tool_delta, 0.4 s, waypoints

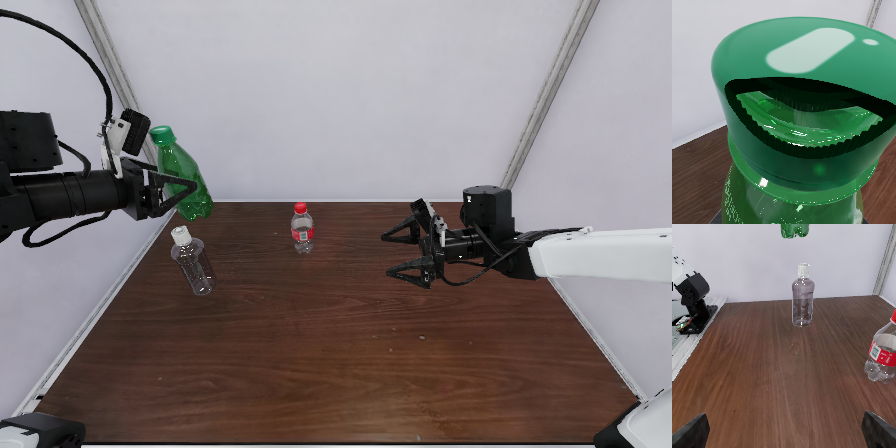R 103 383 378, -98 21 3, 3 2 100, 92. L -262 243 408, 57 31 76, 80 -1 -60, 53. Camera 575, 0 63 77, 100 0 0

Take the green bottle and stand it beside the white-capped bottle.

R503496493501501500501 L477432469529495489495
